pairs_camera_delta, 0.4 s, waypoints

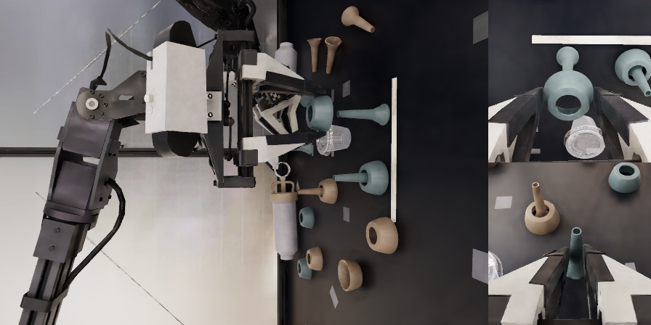R 76 -31 524, 46 89 7, -13 -2 99, 9. L 73 -51 344, 99 0 13, 0 100 1, 37. Camera 198, -99 0 -14

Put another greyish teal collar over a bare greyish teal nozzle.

R: position x=-6 y=+6 z=+3 rotation rx=-0.5 ry=-0.5 rz=+1.4 grip=-9 | L: position x=+0 y=+0 z=+0 rotation rx=+0.0 ry=-0.3 rz=+0.0 grip=-10
